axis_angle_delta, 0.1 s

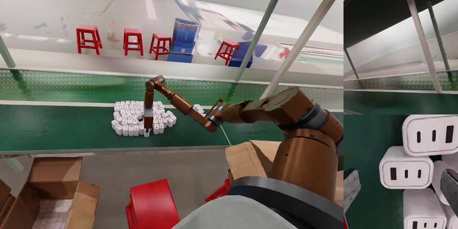R 693 -415 76, 0 1 -100, 87 -50 -1, 56. L 691 458 507, 97 0 24, 8 -94 -34, 84. Base. Head -40 45. Camera 150 -35 787, 52 -54 -66, -61 -77 15

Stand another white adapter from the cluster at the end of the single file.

right position: -0.1 -0.3 -0.4; rotation: -0.25 -0.35 -0.90 1.5; gripper: 5.5
left position: 0.0 0.0 0.0; rotation: -0.20 0.80 0.57 0.1
